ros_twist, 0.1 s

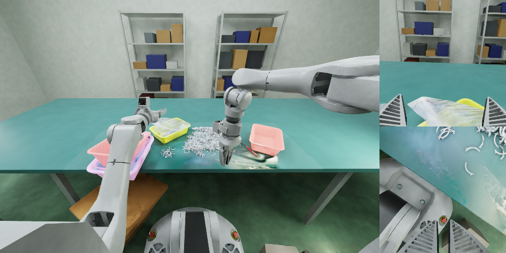R 271 -150 83, 0 0 -100, 58 -82 0, 16. L 518 232 259, 98 1 -22, 1 -100 0, 119. Base. Camera -237 26 586, 87 0 -50, 0 -100 0

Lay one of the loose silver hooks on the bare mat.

right_twist: {linear: {x: 0.000, y: 0.000, z: 0.000}, angular: {x: 0.00, y: 0.00, z: 0.00}}
right_gripper: {position: 0.017}
left_twist: {linear: {x: 0.000, y: 0.000, z: 0.000}, angular: {x: 0.00, y: 0.00, z: 0.00}}
left_gripper: {position: 0.118}
cmd_vel: {linear: {x: 0.048, y: 0.002}, angular: {z: 0.00}}
